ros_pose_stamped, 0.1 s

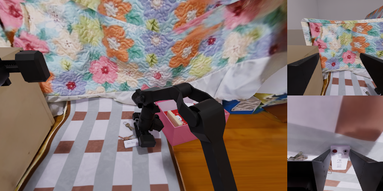R 357 -16 14, -5 24 -97, -98 -21 0, 34. L 246 271 445, 100 9 4, 9 -100 -1, 86. Camera -121 -22 569, 84 -2 -55, -3 -100 0
right_pose: {position: {x: 0.3574, y: -0.0159, z: 0.0136}, orientation: {x: -0.773, y: 0.623, z: 0.094, w: 0.077}}
right_gripper: {position: 0.0343}
left_pose: {position: {x: 0.2463, y: 0.2708, z: 0.4452}, orientation: {x: -0.694, y: -0.029, z: -0.719, w: 0.036}}
left_gripper: {position: 0.0860}

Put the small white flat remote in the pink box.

right_pose: {position: {x: 0.3568, y: -0.0163, z: 0.0187}, orientation: {x: -0.773, y: 0.623, z: 0.094, w: 0.078}}
right_gripper: {position: 0.0000}
left_pose: {position: {x: 0.2501, y: 0.2706, z: 0.4424}, orientation: {x: -0.700, y: -0.030, z: -0.713, w: 0.033}}
